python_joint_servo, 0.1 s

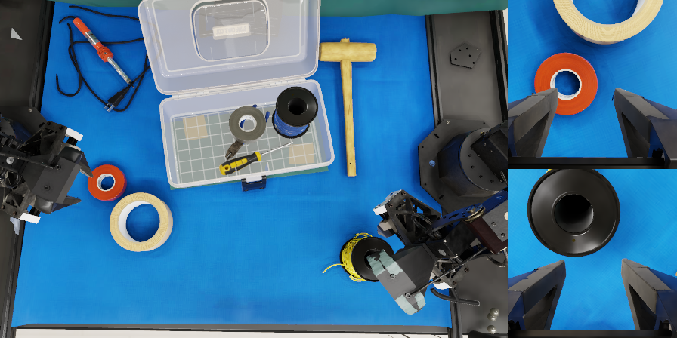R joints 39 -21 41 -2 60 0, -158 -253 142, -7 16 -98, 77 63 4, 40. L joints -21 -45 62 0 49 0, -71 280 124, -14 -38 -91, -93 36 0, 40. Camera -168 10 793, 20 -4 -98, 2 -100 5
right.servo_j([0.674, -0.358, 0.709, -0.042, 1.051, -0.006])
right.gripper.move(0.040)
left.servo_j([-0.361, -0.787, 1.088, 0.000, 0.850, 0.002])
left.gripper.move(0.040)

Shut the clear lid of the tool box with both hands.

right.servo_j([0.546, -0.430, 0.767, -0.044, 1.033, -0.100])
right.gripper.move(0.041)
left.gripper.move(0.041)
